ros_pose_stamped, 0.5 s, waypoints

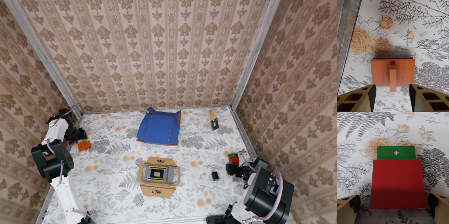R 266 -437 23, 70 0 -71, 0 -100 0, 80. L 469 473 73, 16 6 -99, 37 -93 0, 40. Camera -89 -35 896, 67 -4 -74, -7 -100 -1
right_pose: {position: {x: 0.2664, y: -0.4371, z: 0.0226}, orientation: {x: 0.925, y: -0.001, z: 0.379, w: 0.002}}
right_gripper: {position: 0.0800}
left_pose: {position: {x: 0.4687, y: 0.4735, z: 0.0726}, orientation: {x: -0.979, y: -0.186, z: -0.083, w: 0.016}}
left_gripper: {position: 0.0401}

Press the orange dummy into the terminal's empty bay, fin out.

right_pose: {position: {x: 0.2688, y: -0.4394, z: 0.0646}, orientation: {x: 0.925, y: 0.000, z: 0.380, w: 0.003}}
right_gripper: {position: 0.0805}
left_pose: {position: {x: 0.4660, y: 0.4702, z: 0.0545}, orientation: {x: -0.979, y: -0.187, z: -0.086, w: 0.016}}
left_gripper: {position: 0.0395}
